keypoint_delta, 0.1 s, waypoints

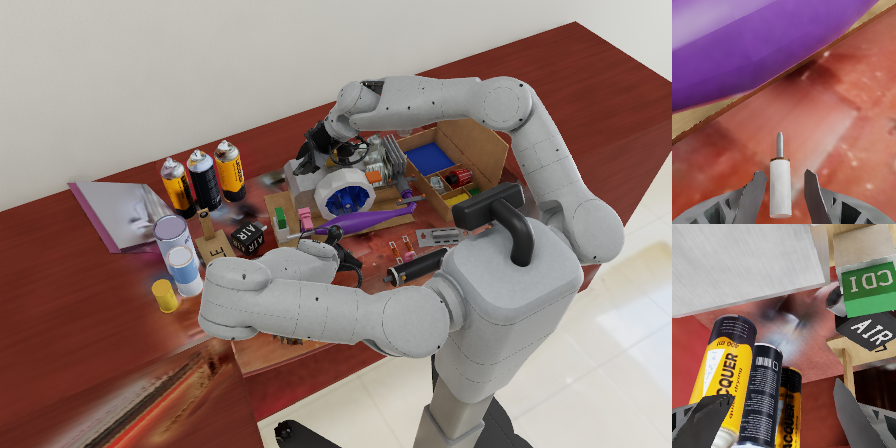R -99 965 1018, -61 79 10, -6 8 -100, 53. L 13 1128 864, 26 70 66, 93 0 -37, 23. Camera 1178, 0 76 65, 100 0 0

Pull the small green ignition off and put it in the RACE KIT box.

R488511489499505480513504489 L500500500503501499495500502
